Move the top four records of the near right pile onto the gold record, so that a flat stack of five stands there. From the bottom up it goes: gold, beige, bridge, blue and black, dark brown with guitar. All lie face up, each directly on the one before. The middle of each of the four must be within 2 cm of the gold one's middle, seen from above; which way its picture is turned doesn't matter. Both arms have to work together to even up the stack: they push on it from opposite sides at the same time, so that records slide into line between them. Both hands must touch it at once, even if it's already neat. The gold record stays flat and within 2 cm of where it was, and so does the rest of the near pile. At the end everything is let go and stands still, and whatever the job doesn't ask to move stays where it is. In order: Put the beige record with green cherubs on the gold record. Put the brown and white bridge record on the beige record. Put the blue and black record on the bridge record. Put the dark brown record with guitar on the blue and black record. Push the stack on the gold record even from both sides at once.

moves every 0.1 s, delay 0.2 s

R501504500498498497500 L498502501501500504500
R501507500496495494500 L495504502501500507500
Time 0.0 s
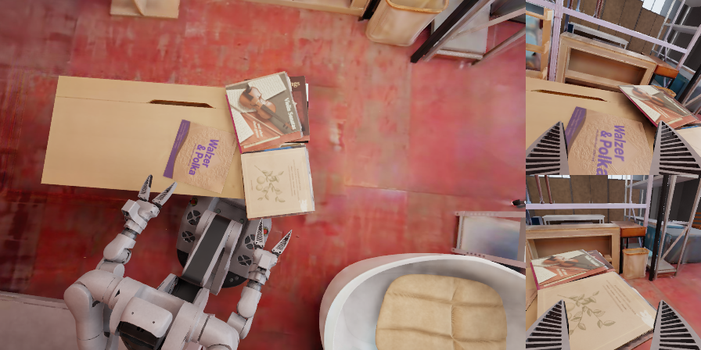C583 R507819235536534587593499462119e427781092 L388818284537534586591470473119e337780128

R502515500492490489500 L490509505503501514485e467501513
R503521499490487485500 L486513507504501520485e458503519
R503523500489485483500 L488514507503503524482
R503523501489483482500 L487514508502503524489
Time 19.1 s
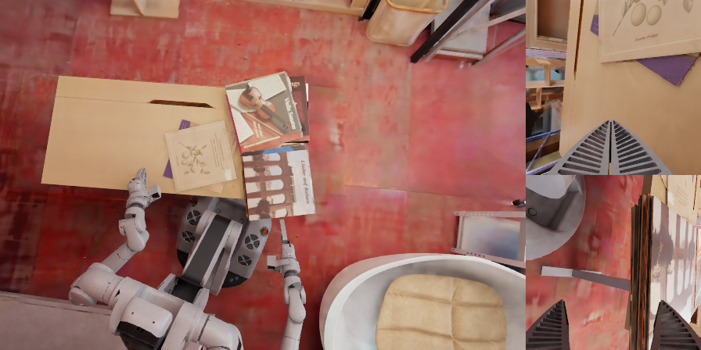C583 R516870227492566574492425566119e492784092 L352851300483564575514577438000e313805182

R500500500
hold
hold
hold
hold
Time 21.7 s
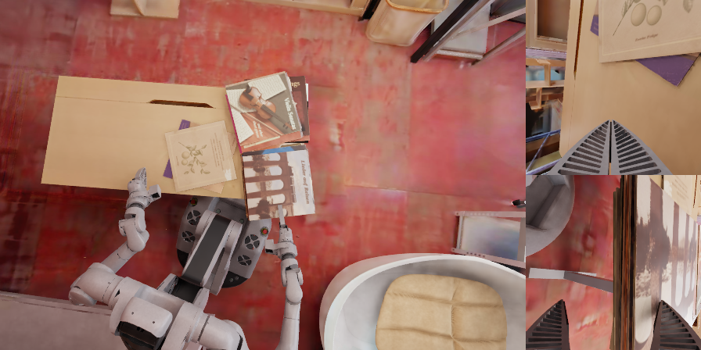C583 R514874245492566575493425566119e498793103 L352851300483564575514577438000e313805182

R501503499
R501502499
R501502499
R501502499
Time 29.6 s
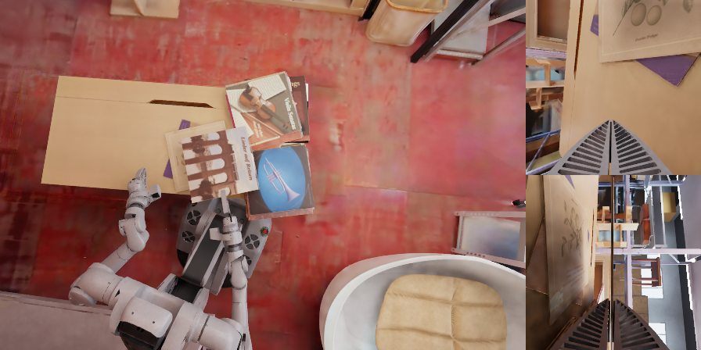C583 R441848275480502598499400502004e455812113 L352851300483564575514577438000e313805182

R461520523498498499496
R465524520497499499496
R470528516496499499496
R473529514496499499496
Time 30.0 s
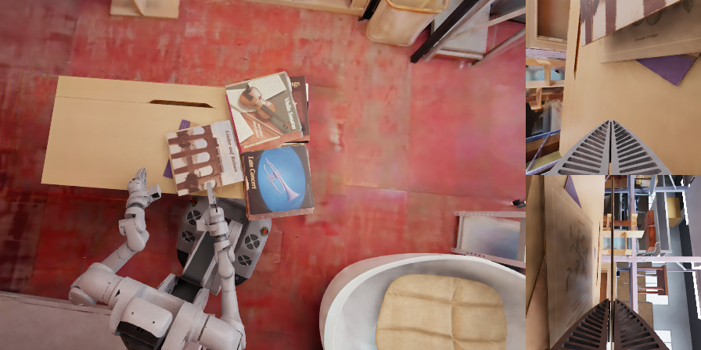C583 R426857284478506597498400506004e449815122 L352851300483564575514577438000e313805182

R484522509497499499496
R491514504
R495508501493499498518
R495505500486499497518
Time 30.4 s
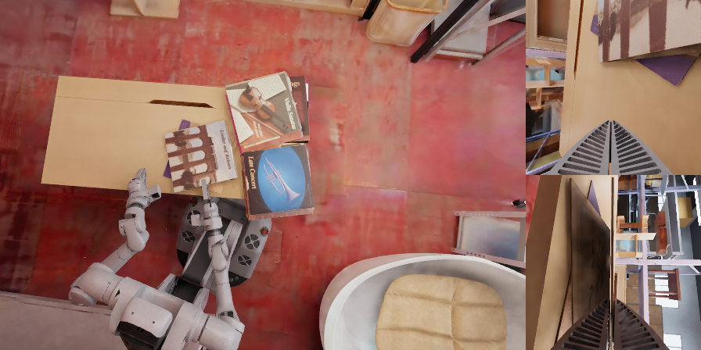C583 R420867287477511597497401510004e445816128 L352851300483564575514577438000e313805182

R494500497484499497530
R495501495483499496519
R496499488488499497513
R497495481494499499506
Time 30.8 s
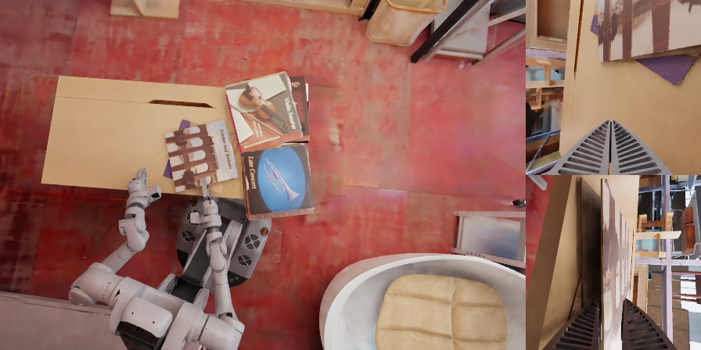C583 R421870287479535591492406534036e444815126 L352851300483564575514577438000e313805182

R498500476495499499506
R500501476496499499500
R500487482496499499508
R499474487495499498506
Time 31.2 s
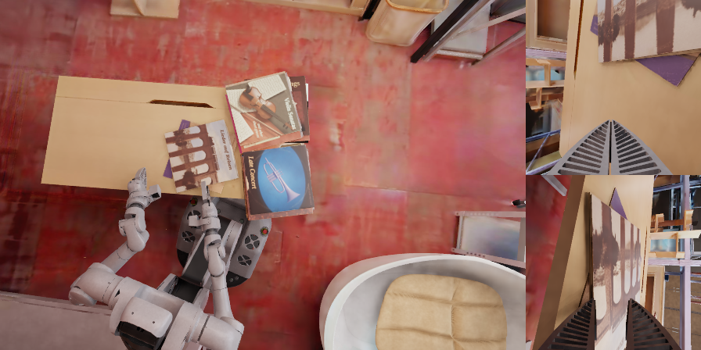C583 R422868280479541589491409540043e444813121 L352851300483564575514577438000e313805182

R498480494
R495493497
R494501497
R494501497
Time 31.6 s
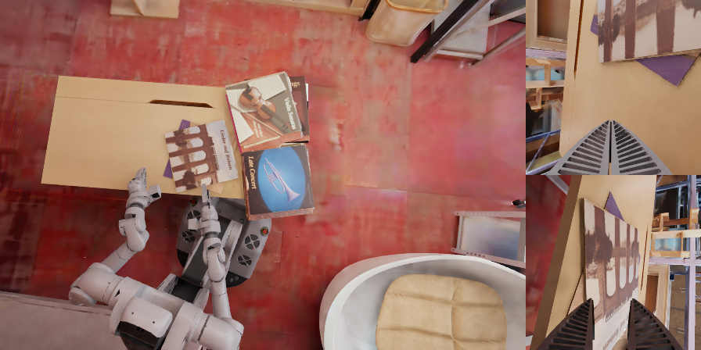C583 R423861277480545587489411544048e444812118 L352851300483564575514577438000e313805182

R494501497
R494501498
R496501499
R498500499
hold
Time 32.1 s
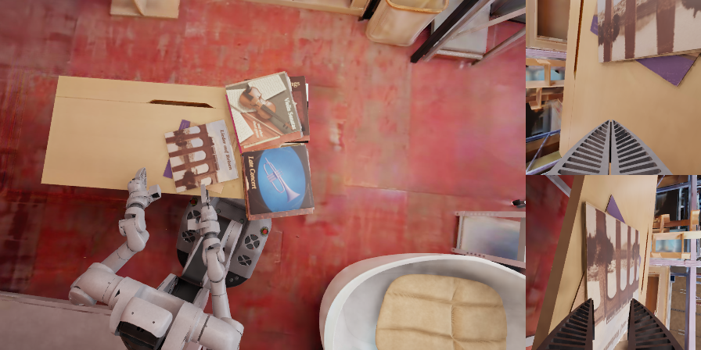C583 R422862277480545587489411544048e444812117 L352851300483564575514577438000e313805182

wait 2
R505500494
R510500489499501500500
R525501478498502500510
R535501468497503500510
R538502461496502499512
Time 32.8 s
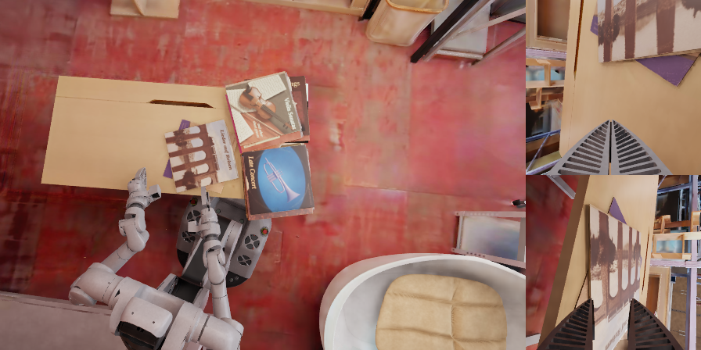C583 R426861272480546586489411545052e446809112 L352851300483564575514577438000e313805182

R538503459496502499508
R538503459496502499511
R537502459497502500509
R539501461497502500512
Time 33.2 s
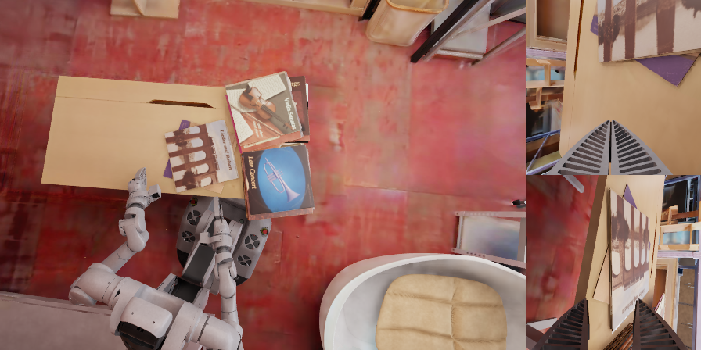C583 R442862257484551585490414550065e453802100 L352851300483564575514577438000e313805182

R540503462496502499509
R544503470495502499513
R547504476495502500510
R551504487496501499514
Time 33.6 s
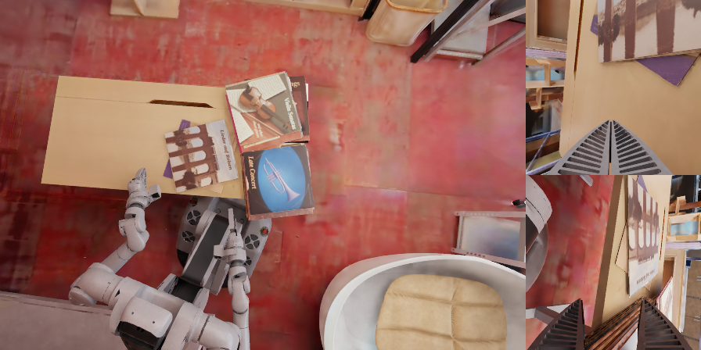C583 R460862242487555582491417555080e461794091 L352851300483564575514577438000e313805182

R552505495496501499511
R554506504495501499514
R554505512496501499510e538512519
R555504517497501498514
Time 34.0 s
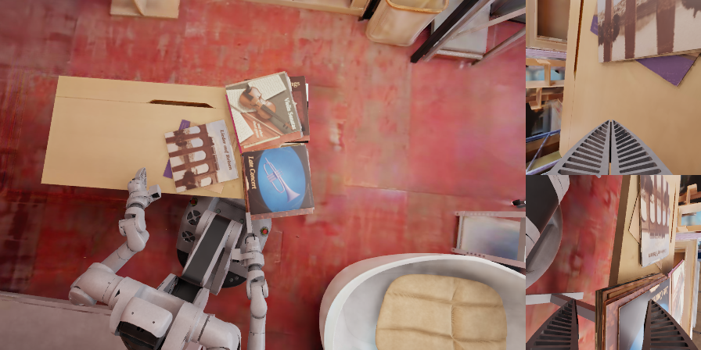C583 R481864239489561579493421560097e472794092 L352851300483564575514577438000e313805182

R557504518496500498511
R555504520497500499511
R553505521498501498507
R545507520499501498505
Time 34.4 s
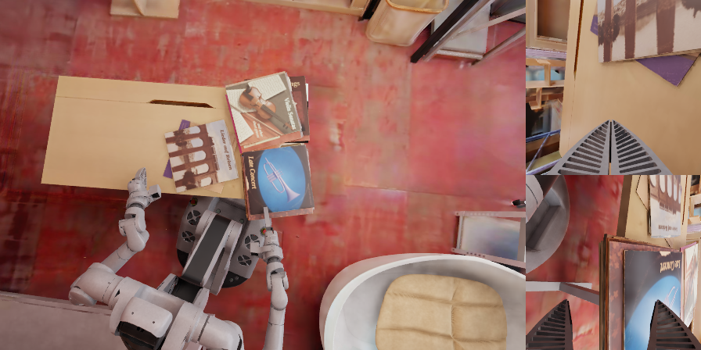C583 R502868245489565575493424565112e486798101 L352851300483564575514577438000e313805182

R538508520
R520510513
R508509507
R502508502
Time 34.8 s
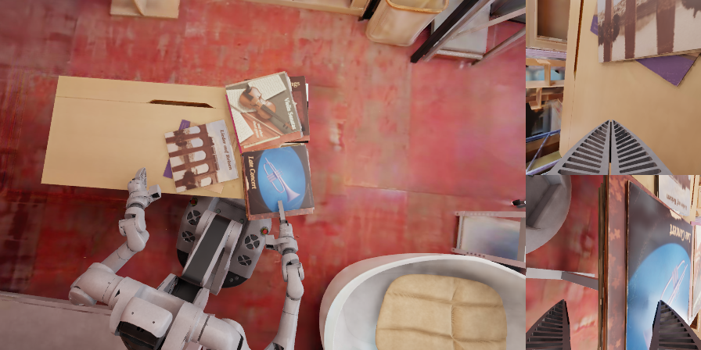C583 R516872251491567574492425566116e494801109 L352851300483564575514577438000e313805182

R503506501
R502505500
R502505500
R502504499
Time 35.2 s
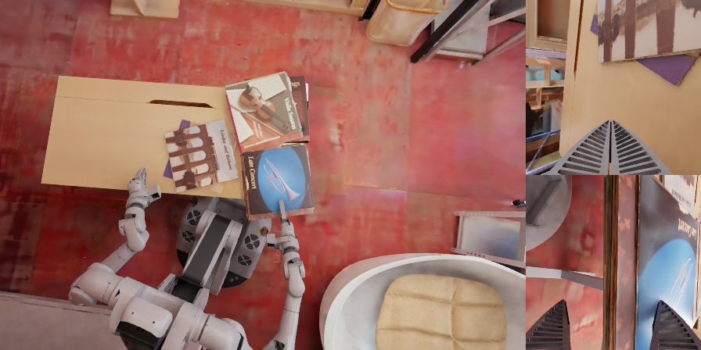C583 R516875251491566574492425566116e495802110 L352851300483564575514577438000e313805182

R502503499
R502502499
R502503499
R502503499
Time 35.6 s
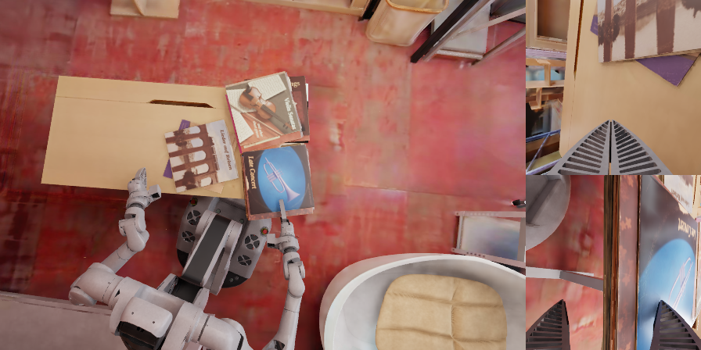C583 R516875251491566575492425565118e495802110 L352851300483564575514577438000e313805182

R502502499
R501502499
R502502499
R502503495
R502504492
R503503486
R504503481
R504502480
R504502480
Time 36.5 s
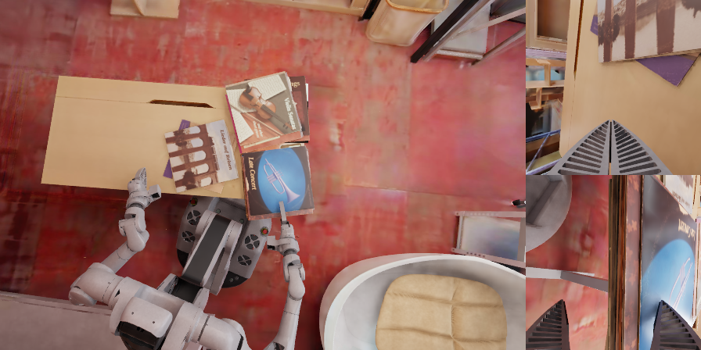C583 R516876247491566575492424565119e494800108 L352851300483564575514577438000e313805182

R504503480
R504503480
R504503480
R504502480
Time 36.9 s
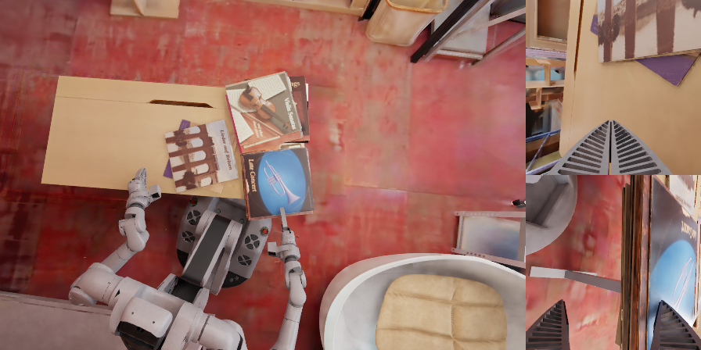C583 R517876240491566575492424565119e492797103 L352851300483564575514577438000e313805182

R504502480
R504502480
R504501480
R504502480
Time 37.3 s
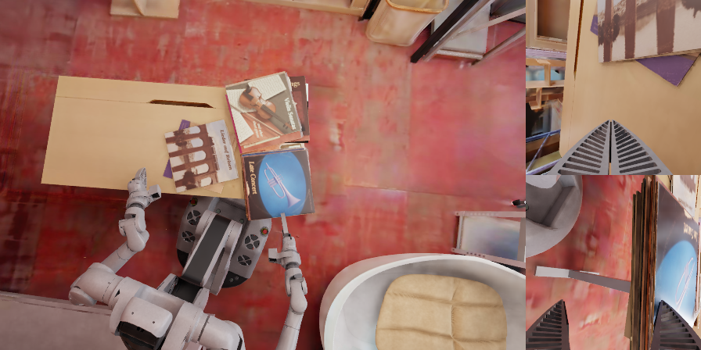C583 R518876233491566575492425565119e490794099 L352851300483564575514577438000e313805182

R504504481
R505503483
R505502489
R504488494
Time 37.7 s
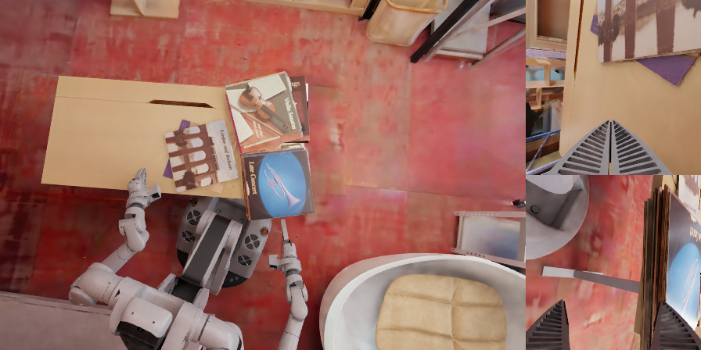C583 R518877226491566574492425566119e489791095 L352851300483564575514577438000e313805182

R505474497
R502481498
R500496499
hold
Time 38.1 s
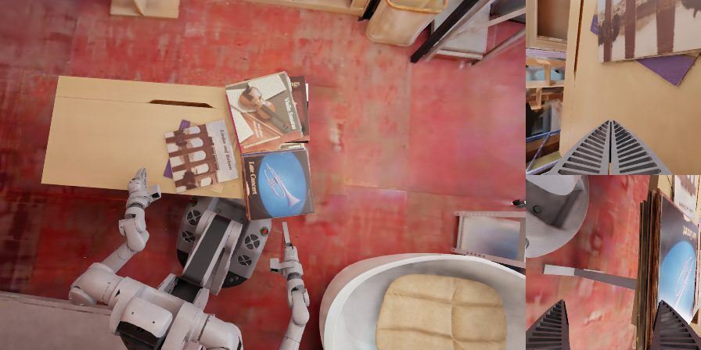C583 R519872224491566574492425566119e488789093 L352851300483564575514577438000e313805182

R503499501
R500500500
hold
hold
hold
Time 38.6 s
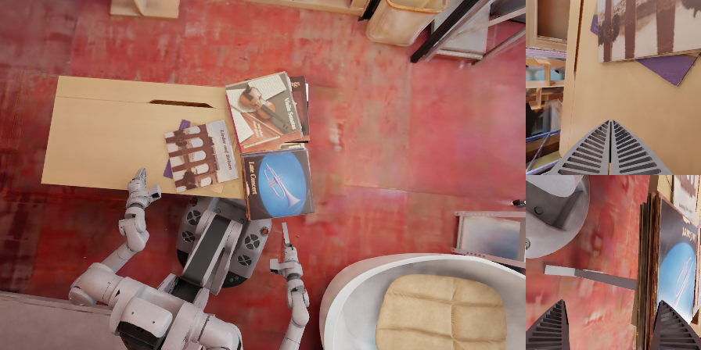C583 R518872224491567574492425566119e488789093 L352851300483564575514577438000e313805182

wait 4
R500498514
R498496527
R498494537
R499495538
R501495526
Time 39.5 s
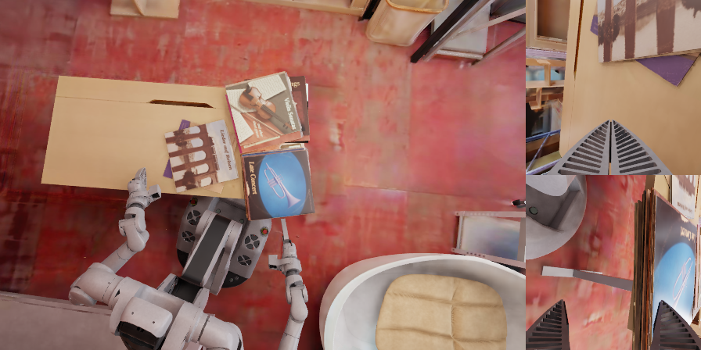C583 R517872231491567574492426566119e490791096 L352851300483564575514577438000e313805182

R502495522
R500498521
R501497522
R502498517
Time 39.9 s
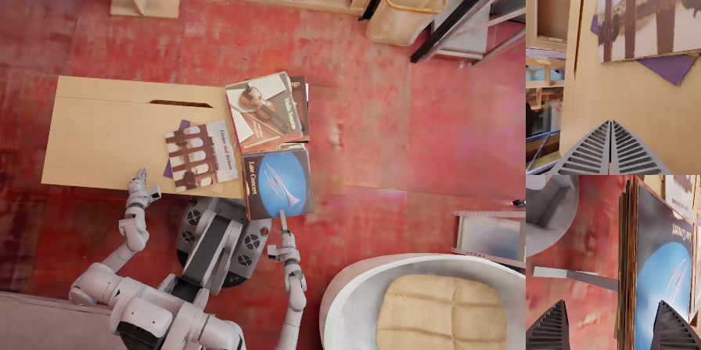C583 R516871241491566574492425566119e493795102 L352851300483564575514577438000e313805182

R503502510
R503507504
R503508501
R503504500
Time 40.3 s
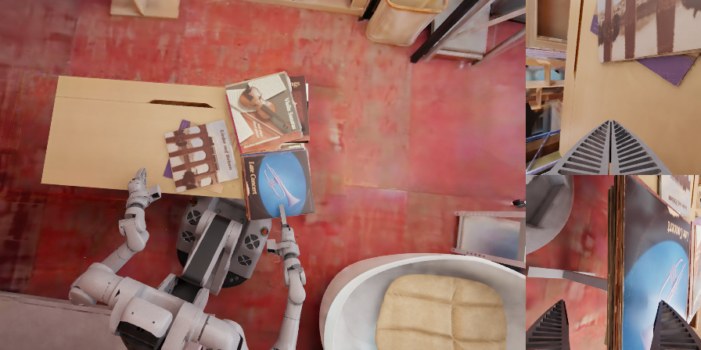C583 R516872245491566574492425566119e495798105 L352851300483564575514577438000e313805182

R502503500
R502504500
R502505500
R501505499
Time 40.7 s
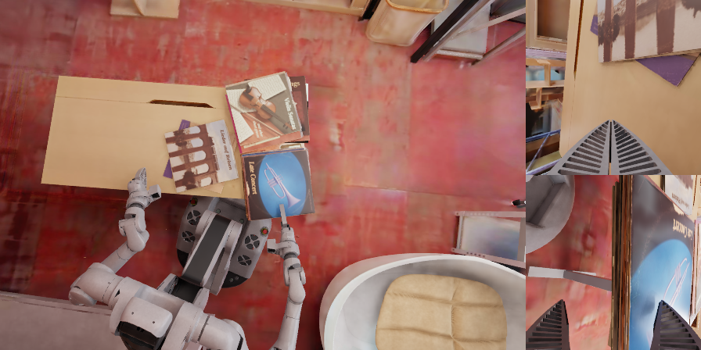C583 R516874245491566574492425566119e494798106 L352851300483564575514577438000e313805182

R501505498
R500503498
R500502499
hold
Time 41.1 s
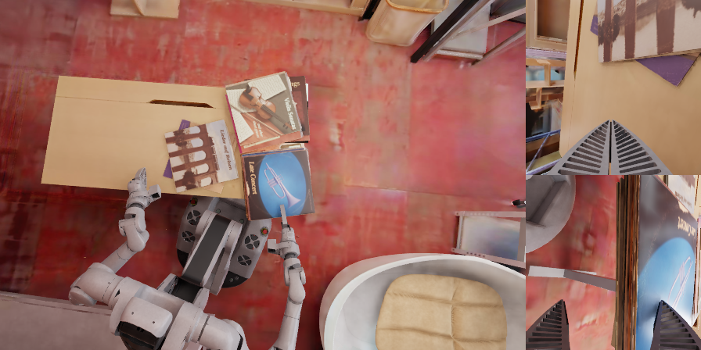C583 R517875245492566575492425565119e494798106 L352851300483564575514577438000e313805182

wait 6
R500504496
R500506492
R501506486
R503506481
R504505479
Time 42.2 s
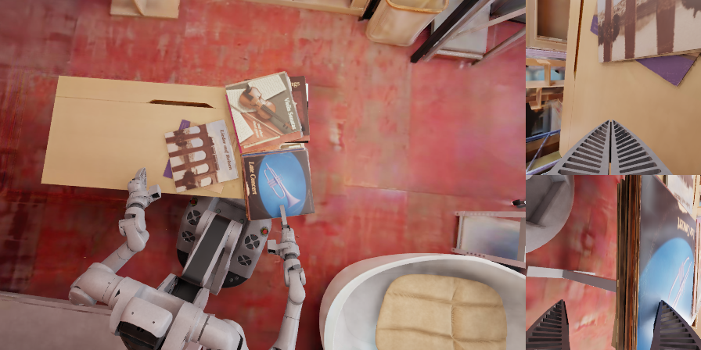C583 R516876244491565576492424564119e494797104 L352851300483564575514577438000e313805182

R504505478
R503505478
R502505479
R502505479
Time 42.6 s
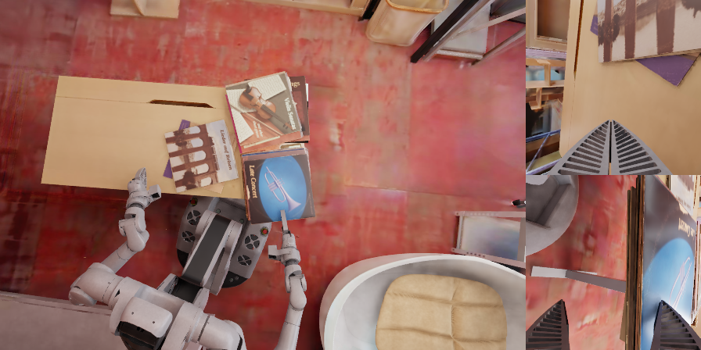C583 R517876237491565576492424564119e492795100 L352851300483564575514577438000e313805182

R503504479
R502489484
R502475489
R499480496
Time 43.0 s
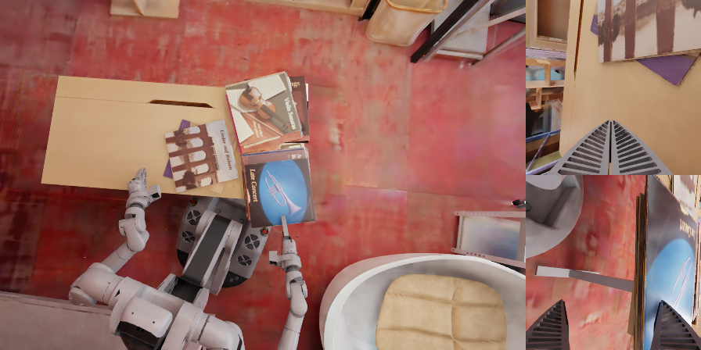C583 R519875230492566574492425566119e491792097 L352851300483564575514577438000e313805182

R498496498
hold
R500500501
R500500500
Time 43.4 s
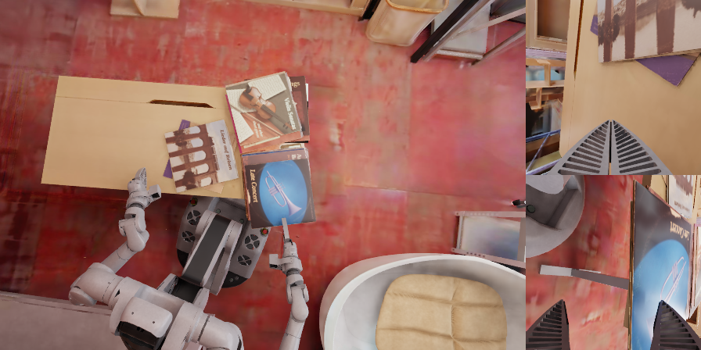C583 R518870229491566574492425566118e489790095 L352851300483564575514577438000e313805182

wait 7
R499500507508500501488
R498500513516500502488
R497500512519501503472
R499497513519501503477
R500495512519501503467
R501492511519501502478
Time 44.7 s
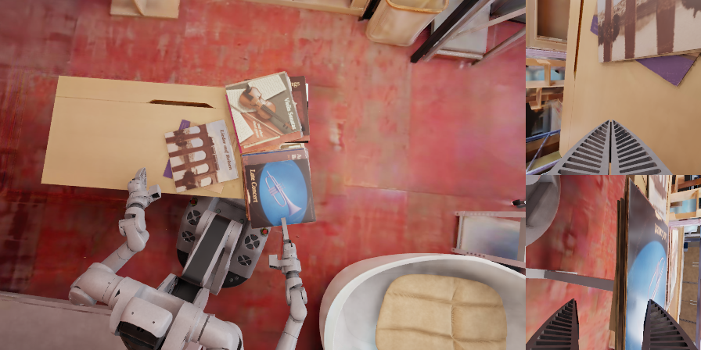C583 R517870234490544589494410544081e485795097 L352851300483564575514577438000e313805182

R501491509519501502468
R501489508519501502478
R502489507519500502468
R502488506520500503478
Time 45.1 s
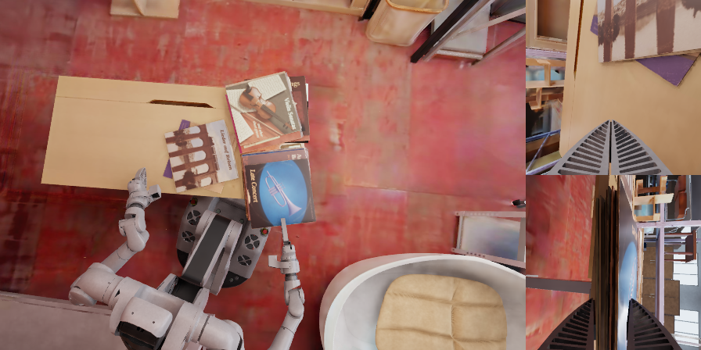C583 R516866238489517598497402517033e483802104 L352851300483564575514577438000e313805182

R504492504511501502479
R504496504503501500490
R502488502501500500496
R502480502
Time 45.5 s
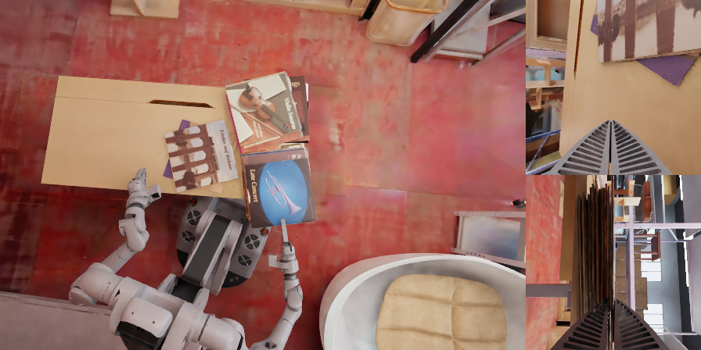C583 R516863238489501599500400501004e482807110 L352851300483564575514577438000e313805182

R502470501
R500464500
R498477499
R497493499
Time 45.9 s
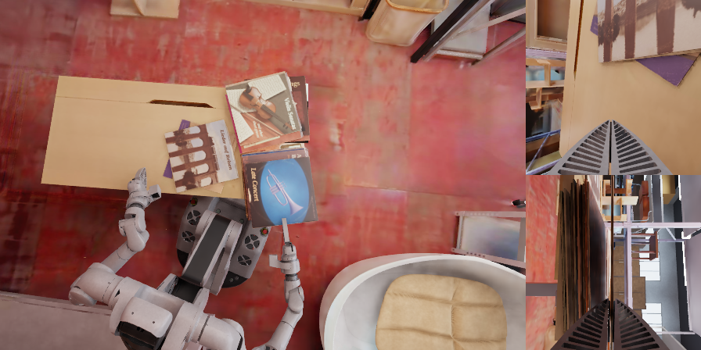C583 R518852239489500599499400500004e482805107 L352851300483564575514577438000e313805182

hold
R501497501
R501497501
R501497501
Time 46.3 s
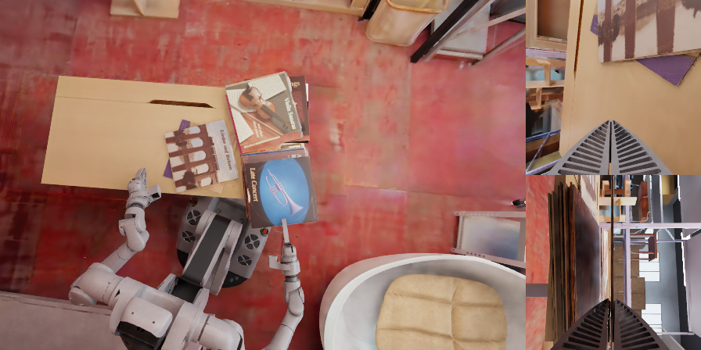C583 R517851239489500599499400500004e482803104 L352851300483564575514577438000e313805182

R501498500
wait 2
R493497504
R486496507
R471493515500500500496
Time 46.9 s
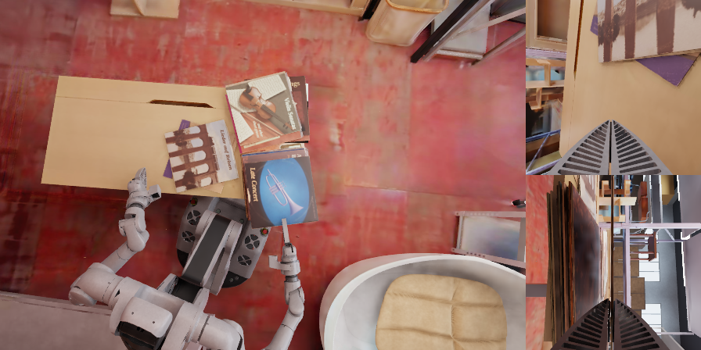C583 R516851239488500599499400500004e481803104 L352851300483564575514577438000e313805182

R457491521500499500496
R448490523
R448492524500498500496
R448493525
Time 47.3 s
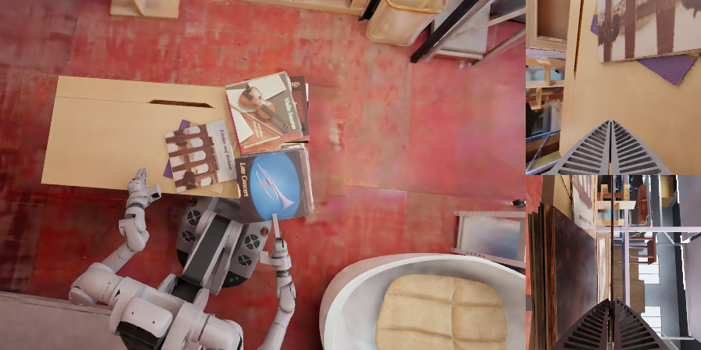C583 R501847247487500599499400500004e475804102 L352851300483564575514577438000e313805182

R449494525500499500496
R449495526501499500496
R450496527501498499496
R451498528e484509512
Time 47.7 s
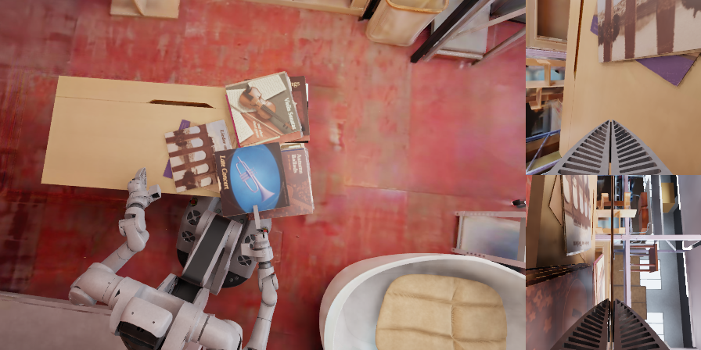C583 R478846257484501599499400501004e465806103 L352851300483564575514577438000e313805182

R451499528500499500496
R451501528
R451501528501499500496
R452503528500498500496
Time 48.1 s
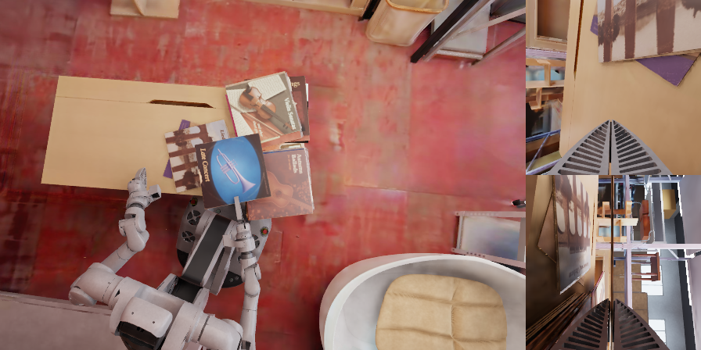C583 R457847267481502598499400502004e458809108 L352851300483564575514577438000e313805182

R452505528
R453508527500499500496
R455512526499499500496
R462520524498499499496
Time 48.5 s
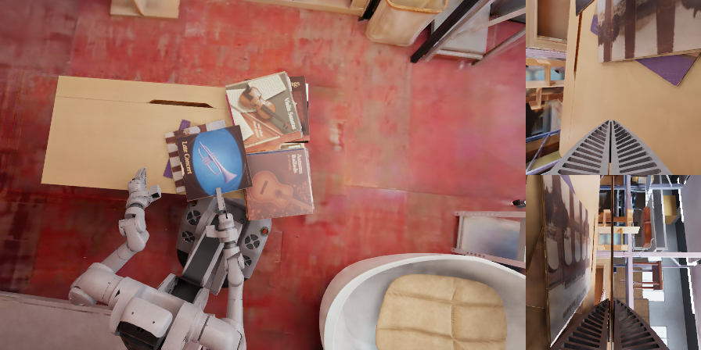C583 R436849278478503598499400502004e449812116 L352851300483564575514577438000e313805182

R466524521497499499496
R472528517497499499496
R474529514497499499496
R485522509498500499496
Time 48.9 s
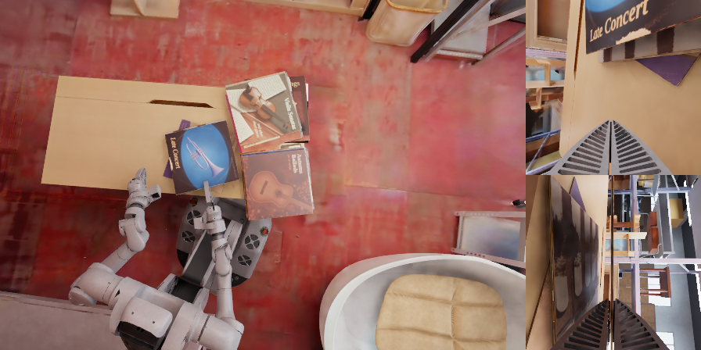C583 R422860285477508597498400507004e443815125 L352851300483564575514577438000e313805182

R494513505499500499496
R497506503492500498518
R497503502485500496518
R495498499484499496529e498496490
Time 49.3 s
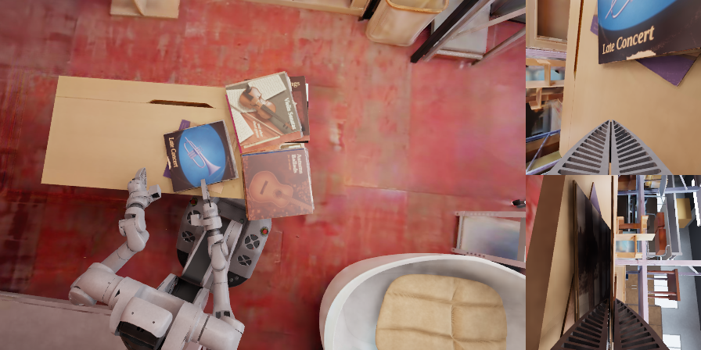C583 R420868288478516596496401515008e441815129 L352851300483564575514577438000e313805182

R494498496484499496519e498497495
R498498488489499497513
R500497482494499499506
R501501477495499499506
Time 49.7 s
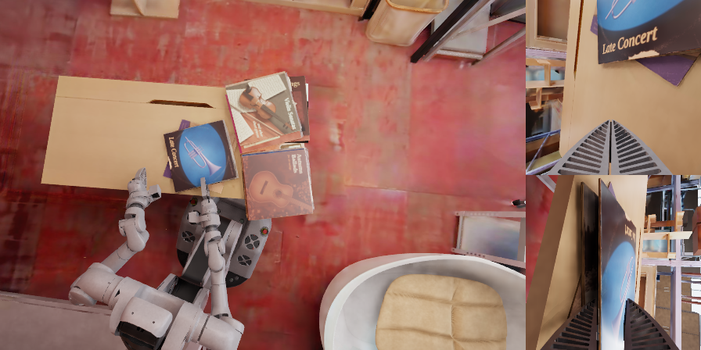C583 R420868286479537591491407535038e440814126 L352851300483564575514577438000e313805182

R503501477495500499500
R502487483495500499508
R501474488495500499507
R500480495
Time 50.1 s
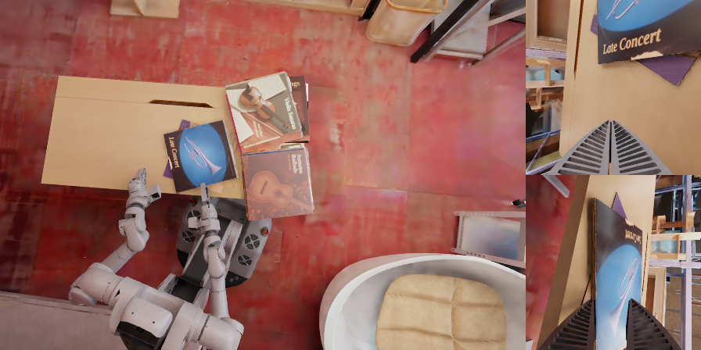C583 R421866278479544587489410542046e440812120 L352851300483564575514577438000e313805182

R496493498
R495500498
R495500499
R495501499
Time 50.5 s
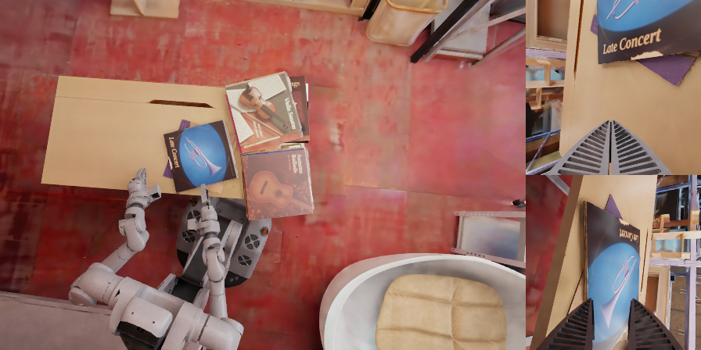C583 R422861277480545587489411544048e439811118 L352851300483564575514577438000e313805182

R495501499
R498500499
R499501499
hold
hold
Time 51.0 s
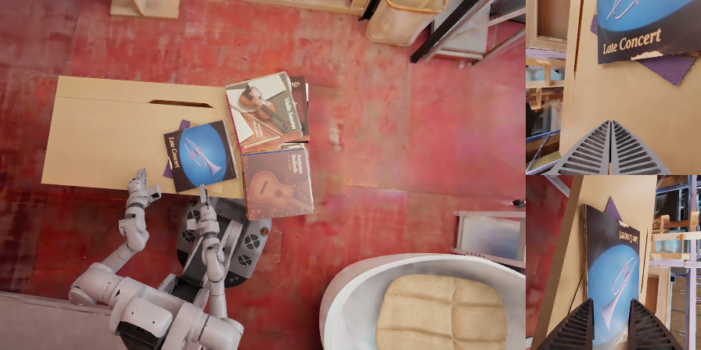C583 R421861277479545587489411544048e440810117 L352851300483564575514577438000e313805182

R506500495
R513500489499501499500
R531501478498502499509
R542502469497503499509
R545503463497503499512
R544502461497502499508
